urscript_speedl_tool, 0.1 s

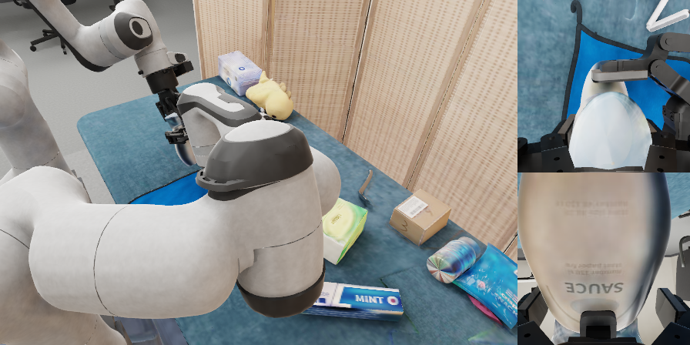R -212 554 827, -71 38 60, -66 -7 -74, 85. L -210 549 829, 34 86 -37, 65 -51 -57, 43. Camera 698, 0 65 76, 100 0 0

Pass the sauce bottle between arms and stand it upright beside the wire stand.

speedl(in_tool([-0.008, -0.005, -0.129, -0.01, 0.04, -0.05]), a=5) # right
rq_move(0) # right
speedl(in_tool([0.000, 0.000, 0.000, 0.00, 0.00, 0.00]), a=5) # left
rq_move(247) # left
